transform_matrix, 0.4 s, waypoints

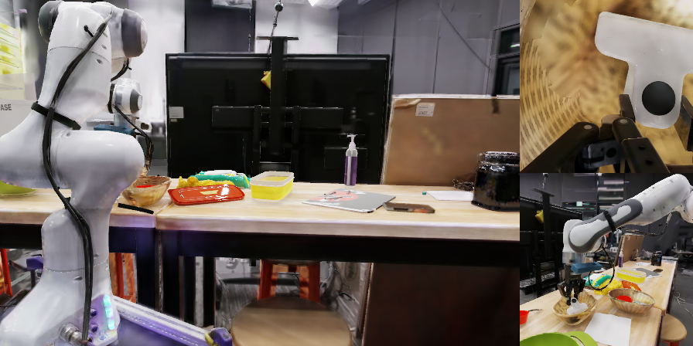R 477 414 47, -7 8 -99, -26 96 9, 33. Camera -390 -577 229, 89 43 -14, 44 -90 2
matrix: -0.962 -0.264 -0.066 0.477 -0.268 0.960 0.075 0.414 0.044 0.090 -0.995 0.047; gripper: 0.033

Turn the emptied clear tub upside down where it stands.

matrix: -0.968 -0.250 -0.020 0.476 -0.251 0.966 0.061 0.415 0.004 0.064 -0.998 0.044; gripper: 0.054
